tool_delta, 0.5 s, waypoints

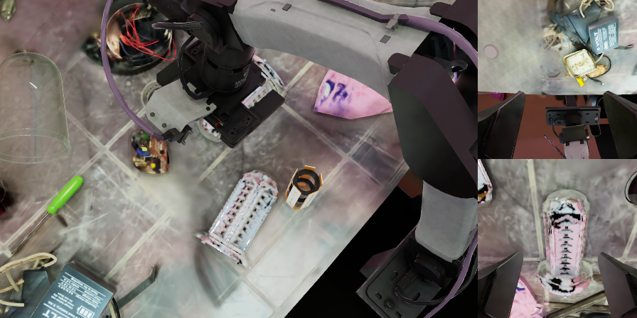R -9 697 279, -15 97 -19, -73 2 69, 87. L -277 454 -105, -31 90 32, 72 0 70, 87. Camera 764, 0 96 26, 100 0 0

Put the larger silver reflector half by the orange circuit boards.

R490507546497501500501 L500500500
